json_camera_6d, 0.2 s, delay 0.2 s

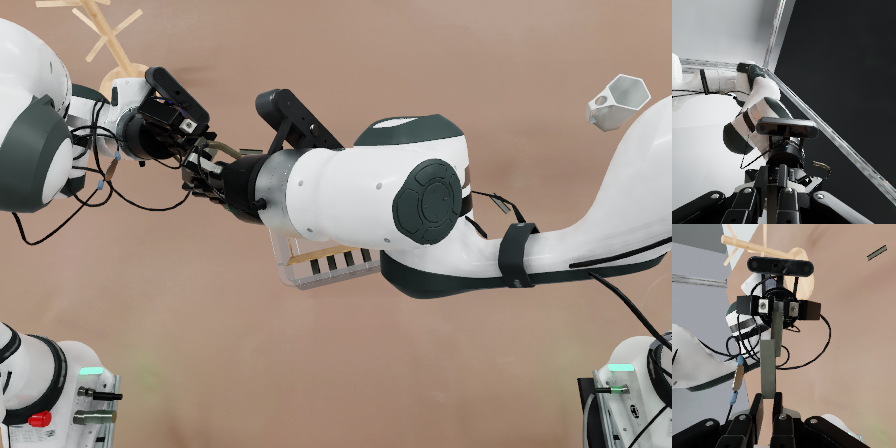R -172 -47 670, -70 -8 71, 59 49 64, 13. L -183 -123 750, 71 11 -69, -53 -56 -63, 13. Camera 1037, -1 -36 -93
{"right": {"position": [-0.172, -0.047, 0.670], "rotation": [0.398, -0.868, 0.298, 0.591, 0.490, 0.641], "gripper": 0.013}, "left": {"position": [-0.183, -0.123, 0.750], "rotation": [0.462, -0.818, 0.342, -0.529, -0.564, -0.634], "gripper": 0.013}}

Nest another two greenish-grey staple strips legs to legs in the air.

{"right": {"position": [-0.188, -0.053, 0.680], "rotation": [0.414, -0.851, 0.323, 0.577, 0.519, 0.630], "gripper": 0.000}, "left": {"position": [-0.177, -0.122, 0.737], "rotation": [0.425, -0.848, 0.316, -0.576, -0.523, -0.628], "gripper": 0.000}}
